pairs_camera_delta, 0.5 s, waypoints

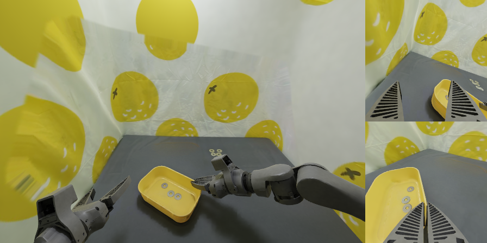R 50 261 628, -64 30 71, 67 -24 70, 5. L -239 215 491, -1 -12 99, 94 -33 -3, 119. Base. Camera 584, 0 -88 -47

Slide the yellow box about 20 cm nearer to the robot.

R: position x=+2 y=+3 z=+0 rotation rx=-0.5 ry=+0.3 rz=+0.0 grip=+25 | L: position x=+0 y=+0 z=+0 | base forward=+0 left=+0 turn_left=+0.0
